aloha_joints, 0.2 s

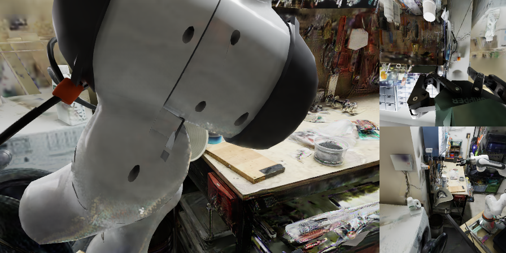R joints 56 -51 -38 -135 20 160 -51, 525 110 513, 68 69 -26, -71 70 0, 88. Camera -291 -325 504, 80 47 -37, 51 -86 0
[0.974, -0.894, -0.665, -2.357, 0.348, 2.793, -0.889, 1.00]

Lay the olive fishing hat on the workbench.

[1.008, -0.861, -0.683, -2.340, 0.357, 2.785, -0.882, 0.55]
